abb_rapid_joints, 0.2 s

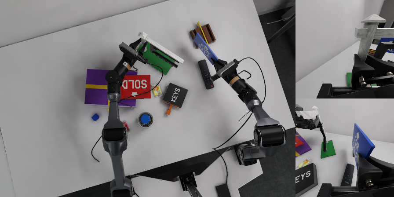R joints -10 99 -41 -46 -42 28, 446 -260 141, 88 33 -34, 35 -94 1, 6. L joints -13 140 -114 77 -40 -67, 609 25 159, 61 -77 -16, -78 -62 0, 21. Camera 223 105 1470, 10 -2 -99, -27 -96 -1
T_ROB_R: MoveAbsJ [-9.9,98.5,-41.3,-45.5,-42.5,28.2], vmax, fine, tool0;
T_ROB_R: g_MoveTo 5.8;
T_ROB_L: MoveAbsJ [-13.0,140.2,-113.9,77.1,-40.0,-66.6], vmax, fine, tool0;
T_ROB_L: g_MoveTo 21.1;

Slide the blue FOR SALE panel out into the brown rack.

T_ROB_R: MoveAbsJ [-9.0,103.7,-49.0,-38.4,-36.9,26.3], vmax, fine, tool0;
T_ROB_R: g_MoveTo 0.0;
T_ROB_L: g_MoveTo 8.1;
